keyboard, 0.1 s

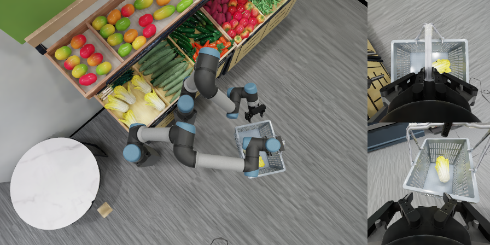R 531 1402 315, 36 75 -55, -90 11 -42, 85. L 555 1331 108, 26 96 5, 20 0 -98, 17. Camera 1839, 0 98 20, 100 0 0

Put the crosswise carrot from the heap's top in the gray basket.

R> d1 f4 w53 q9 j3 x1 L> x17
